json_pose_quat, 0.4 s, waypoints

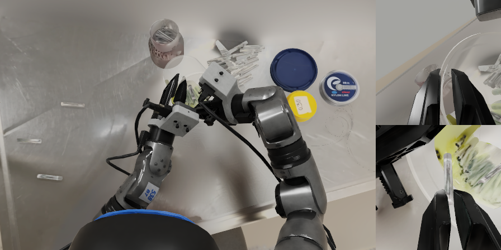R 306 -36 81, 13 74 -66, 81 -46 -35, 7. L 349 -1 139, 96 -27 4, -21 -83 -51, 10. Camera 106 -21 700, 26 0 -96, 2 -100 0
{"right": {"position": [0.306, -0.036, 0.081], "rotation": [0.332, -0.820, -0.399, -0.241], "gripper": 0.007}, "left": {"position": [0.349, -0.001, 0.139], "rotation": [0.095, -0.637, 0.274, -0.715], "gripper": 0.010}}

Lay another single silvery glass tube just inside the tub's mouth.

{"right": {"position": [0.313, -0.032, 0.086], "rotation": [0.328, -0.816, -0.402, -0.256], "gripper": 0.000}, "left": {"gripper": 0.000}}
